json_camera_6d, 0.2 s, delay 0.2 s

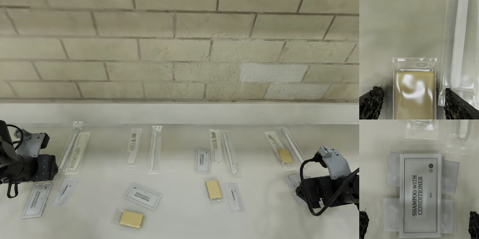R 367 191 552, -11 34 93, 98 -9 15, 94. L -395 151 599, -9 31 95, 99 -6 11, 58. Camera 548, 3 -73 -69
{"right": {"position": [0.367, 0.191, 0.552], "rotation": [-0.138, -0.935, 0.326, 0.984, -0.092, 0.151], "gripper": 0.094}, "left": {"position": [-0.395, 0.151, 0.599], "rotation": [-0.092, -0.950, 0.297, 0.992, -0.060, 0.114], "gripper": 0.058}}

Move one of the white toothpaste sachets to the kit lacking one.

{"right": {"position": [0.367, 0.200, 0.554], "rotation": [-0.133, -0.936, 0.327, 0.984, -0.085, 0.157], "gripper": 0.094}, "left": {"position": [-0.395, 0.151, 0.599], "rotation": [-0.092, -0.950, 0.297, 0.992, -0.060, 0.114], "gripper": 0.058}}
